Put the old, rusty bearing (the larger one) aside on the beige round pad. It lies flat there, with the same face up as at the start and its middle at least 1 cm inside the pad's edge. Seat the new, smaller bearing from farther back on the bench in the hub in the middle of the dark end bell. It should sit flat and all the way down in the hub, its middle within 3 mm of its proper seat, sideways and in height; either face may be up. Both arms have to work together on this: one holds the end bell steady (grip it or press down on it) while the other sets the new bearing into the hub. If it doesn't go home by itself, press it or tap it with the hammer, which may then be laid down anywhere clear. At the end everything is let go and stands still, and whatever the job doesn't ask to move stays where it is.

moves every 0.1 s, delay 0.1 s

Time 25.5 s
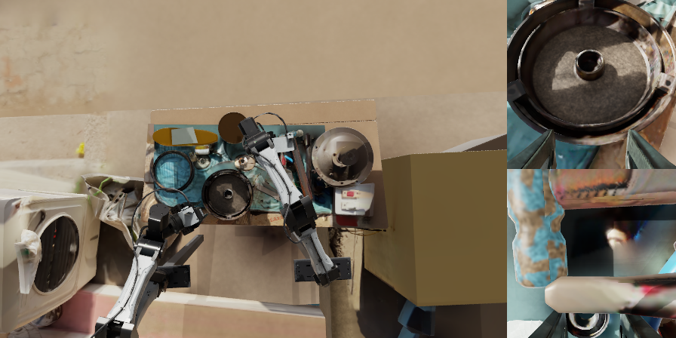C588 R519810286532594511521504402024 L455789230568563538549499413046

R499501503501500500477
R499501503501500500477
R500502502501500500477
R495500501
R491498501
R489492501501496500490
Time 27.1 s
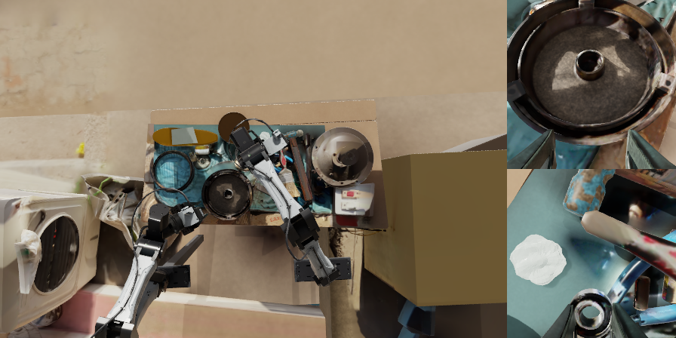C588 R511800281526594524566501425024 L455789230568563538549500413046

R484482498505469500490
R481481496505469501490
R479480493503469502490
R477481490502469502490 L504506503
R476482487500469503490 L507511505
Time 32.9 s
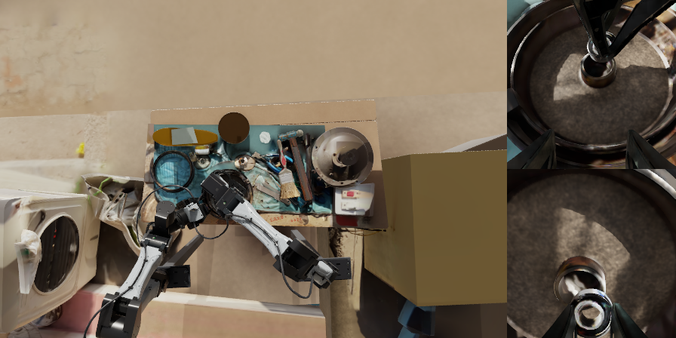C588 R478800242492600506562500578024 L458797234570559540548503412046

R495503497 L497510492495500502500
R496502498 L497511492495500503500
R497501499 L497511492495500503500
L496511492495500502500
L496510492495500502500
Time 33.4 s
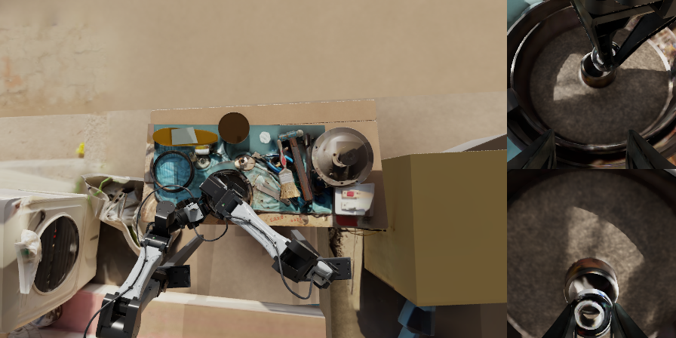C588 R477801241492599506561500579024 L458797234570559540548503412046

L497510492495500502500
L497511492495500503500
L497511492495500503500
L496510493495500502500
L496510492495500502500
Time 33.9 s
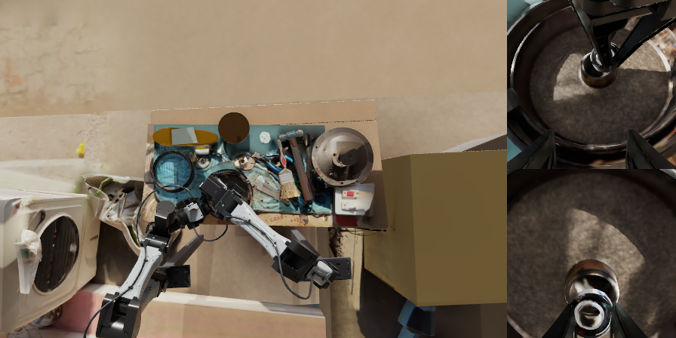C588 R477801241492599506562500579024 L458797234570559540548503412046

L497510492495500502500
R501502500 L497511492495500503500
R501504500 L497511492495500503500
R500504500 L496510493495500502500
R500504501 L496510492495500502500
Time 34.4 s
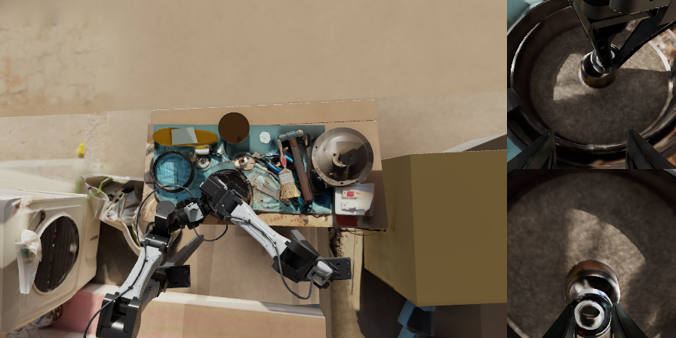C588 R476801241491599507563500578024 L458797234570559540548503412046

R501504500 L497510492495500502500
R501505500 L497511492495500503500
R499505501 L497510492495500503500
R498505502 L497510492495500502500
R497505503 L496510492495500502500
R496506504 L496511492495500502500
R495506505 L497511492495500502500
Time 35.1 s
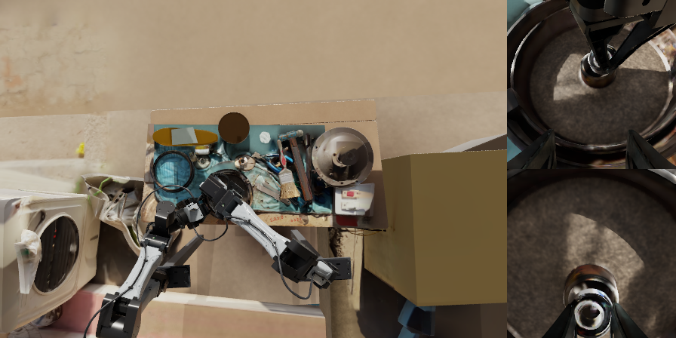C588 R476801241491599507563500578024 L458797234570559540548503412046

R495505505 L497511492495500503500
R496505504 L497511492495500503500
R496504504 L496510492495500502500
R497503504503500504490 L496510492495500502500
R497503503507500509490 L497510492495500502500
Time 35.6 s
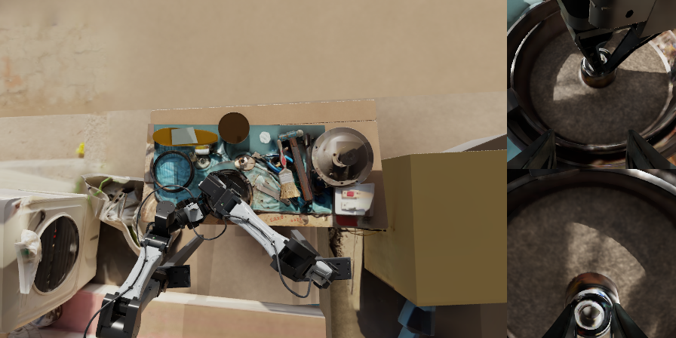C588 R475802242491599507563500578024 L458797234570559540548503412046

R500503501510500513490 L497511492495500503500
R499501502512500515490 L497511492495500503500
R498501503508500510490 L496511492495500503500
R498501503504500505490 L496511492495500503500
R498502503 L496511492495499502500
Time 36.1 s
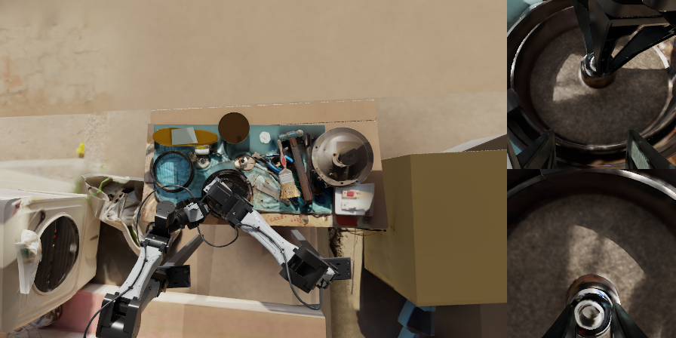C588 R475802242477596518563500578024 L458797234570558540548503412046

R500502502 L496511492495499502500
R500502502 L496511492495500503500
R500502501 L496511492495500503500
R501502501 L496511492495500503500
R501502501 L496511492495500503500
